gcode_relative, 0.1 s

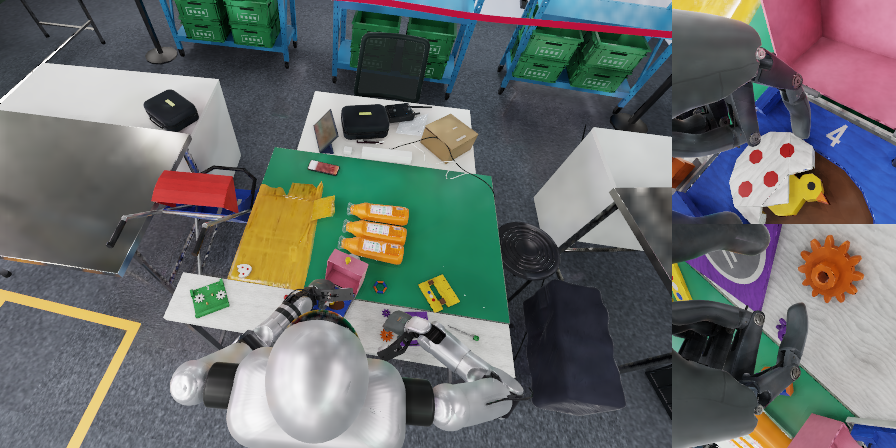R 273 -244 53, 0 2 -100, 49 87 2, 37, tips 16 98 123, 8 134 140, -4 97 79, -24 102 82, -45 98 76. L 403 8 23, -5 -31 -95, -92 38 -7, 60, tips -5 -81 134, -7 -146 145, -11 -95 78, -31 -98 78, -52 -94 71. Camera -85 -23 1341, 54 2 -84, 8 -100 3

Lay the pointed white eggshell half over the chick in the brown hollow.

T1 G91 G1 X0.0 Y0.0 Z0.0 A0.0 B0.0 C0.0 S38.5
T2 G91 G1 X0.5 Y-0.1 Z12.3 A0.0 B0.0 C0.0 S64.3
